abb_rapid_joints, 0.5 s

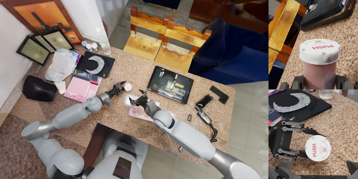R joints -149 -52 103 114 105 -21 16, 475 102 138, 39 70 -59, 83 -55 -10, 89. L joints 67 -23 -8 -120 -3 22 11, 535 194 60, 81 -41 -42, -56 -33 -76, 48. Camera 322 36 916, 22 9 -97, 37 -93 0
T_ROB_R: MoveAbsJ [-149.4,-52.1,103.2,114.5,104.8,-20.7,16.4], vmax, fine, tool0;
T_ROB_R: g_MoveTo 88.7;
T_ROB_L: MoveAbsJ [67.4,-23.2,-7.7,-120.2,-2.9,21.7,10.8], vmax, fine, tool0;
T_ROB_L: g_MoveTo 48.2;

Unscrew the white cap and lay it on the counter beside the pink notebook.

T_ROB_R: MoveAbsJ [-150.9,-55.1,102.9,111.4,104.5,-19.5,16.2], vmax, fine, tool0;
T_ROB_R: g_MoveTo 75.6;
T_ROB_L: g_MoveTo 4.8;
